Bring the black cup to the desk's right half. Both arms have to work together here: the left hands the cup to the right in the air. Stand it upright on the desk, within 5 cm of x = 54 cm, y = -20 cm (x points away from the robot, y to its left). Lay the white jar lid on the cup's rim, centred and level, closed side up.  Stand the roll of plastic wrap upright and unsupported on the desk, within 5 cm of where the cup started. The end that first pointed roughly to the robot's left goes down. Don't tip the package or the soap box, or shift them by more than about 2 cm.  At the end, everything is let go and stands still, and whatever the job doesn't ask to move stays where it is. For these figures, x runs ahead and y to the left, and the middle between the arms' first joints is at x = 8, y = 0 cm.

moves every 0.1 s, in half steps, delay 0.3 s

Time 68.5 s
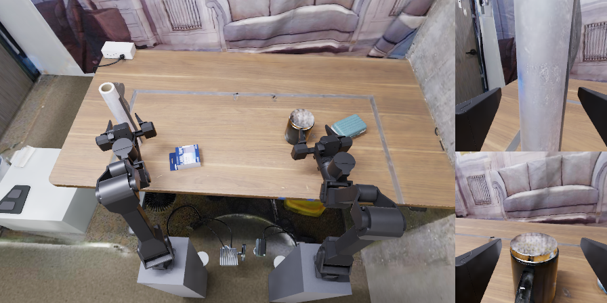C559 R571685381484499599599499516085 L409685394466496594594501534082

hold
L503492490
L507486482
L507484478
L507484478
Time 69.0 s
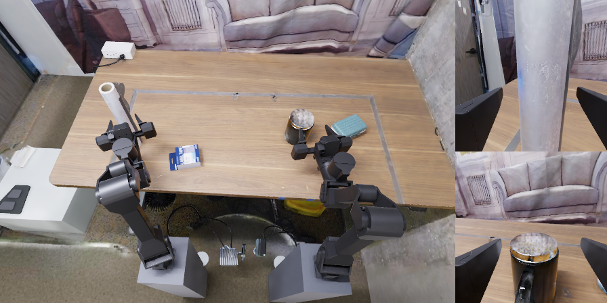C559 R571685381484499599599499516085 L409685393466496594594501534080

L509484478
L509482478
L507484478
L507486480
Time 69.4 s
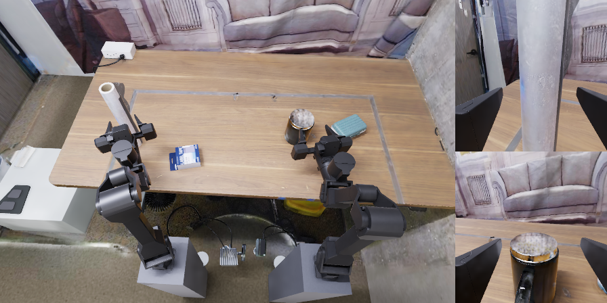C559 R571685381484499599599499516085 L411682389466496594594501534080

L507484478
L509484478
L509484478
L507484478
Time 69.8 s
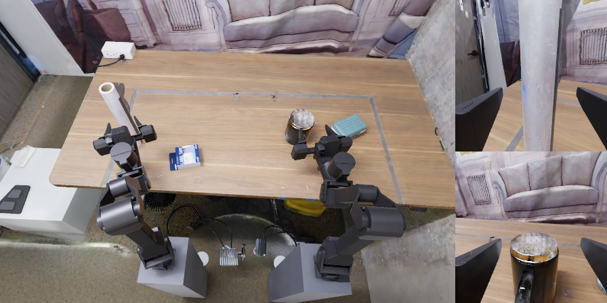C559 R571685381484499599599499516085 L412678385466496594594501534080

L509484478
L509484476
L509484476
L507486480
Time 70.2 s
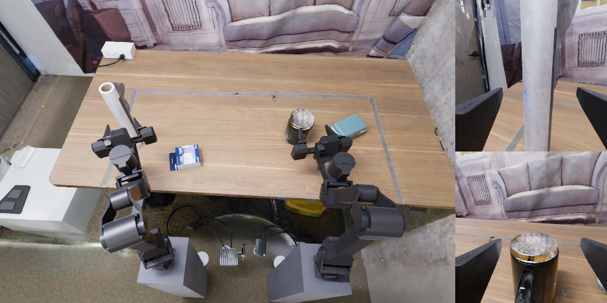C559 R571685381484499599599499516085 L414674381466496594594501534080

L503492490
L502498496
hold
hold
